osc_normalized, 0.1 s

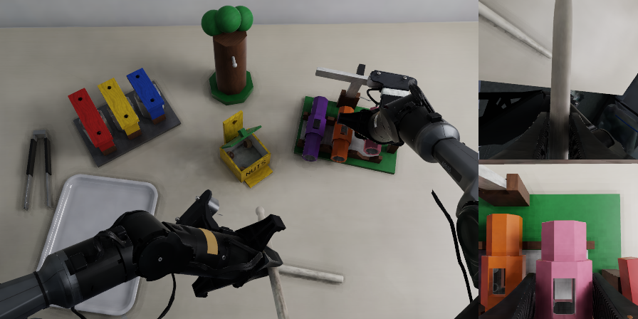R 416 -272 77, 39 -10 -92, -24 -97 0, 38. L 128 -40 206, 5 -66 -75, 44 -66 61, 14. Camera -2 1 856, 41 0 -91, 0 -100 0

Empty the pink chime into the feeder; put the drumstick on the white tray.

[0.000, 0.000, 0.000, 0.000, 0.000, 0.000, 0.44, 0.000, 0.000, 0.000, 0.000, 0.000, 0.000, 1.00]
